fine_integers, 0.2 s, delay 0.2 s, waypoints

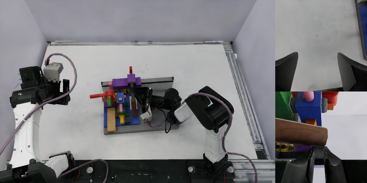R 325 29 138, 17 98 0, 1 0 100, 16. L 266 339 201, 63 -10 -77, -16 -99 0, 74. Camera -168 9 954, 52 0 -86, -1 -100 0
32521,2867,13830,1929,21325,21333,1614,26618,33939,20129,28958,-2386,10533,7391

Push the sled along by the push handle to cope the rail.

32518,2959,13825,1942,21336,21326,4564,26606,33933,20130,28955,-2420,10420,7354
